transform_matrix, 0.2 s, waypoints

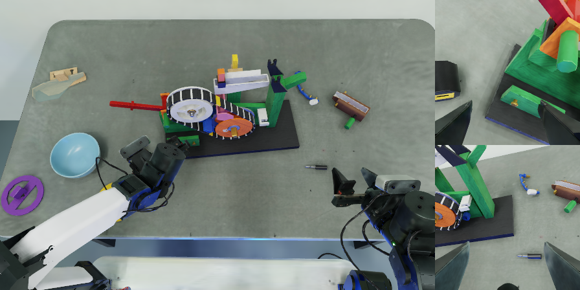R 241 -267 202, 86 24 -45, 12 -95 -28, 69. L 336 165 103, 75 10 -65, 41 -84 35, 65. Camera -2 7 851, 43 2 -90, 2 -100 -1
right matrix: 0.492 0.121 0.862 0.241 -0.188 -0.952 0.240 -0.267 0.850 -0.280 -0.446 0.202; gripper: 0.069
left matrix: 0.510 0.415 0.754 0.336 0.533 -0.840 0.102 0.165 0.675 0.349 -0.649 0.103; gripper: 0.065

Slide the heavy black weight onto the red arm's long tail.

right matrix: 0.492 0.119 0.862 0.241 -0.189 -0.952 0.240 -0.267 0.850 -0.281 -0.446 0.202; gripper: 0.070
left matrix: 0.533 0.522 0.666 0.322 0.480 -0.835 0.270 0.193 0.697 0.176 -0.695 0.086; gripper: 0.066
